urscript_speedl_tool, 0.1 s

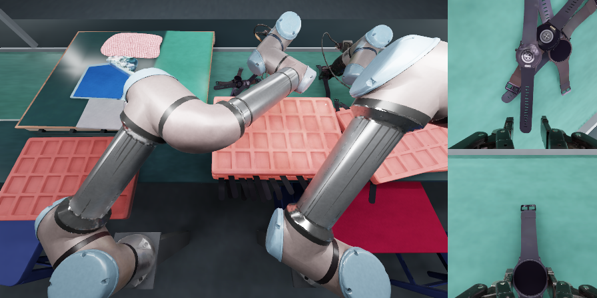R 552 641 711, 0 92 38, 100 0 -1, 42. L 195 575 710, -3 87 48, -74 -35 58, 36. Camera 649, 0 91 40, 100 0 0

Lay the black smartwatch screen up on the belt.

speedl(in_tool([-0.004, 0.001, 0.012, 0.00, 0.00, 0.00]), a=5) # right
rq_move(248) # right
speedl(in_tool([0.000, 0.000, 0.005, -0.03, 0.03, -0.01]), a=5) # left
rq_move(149) # left
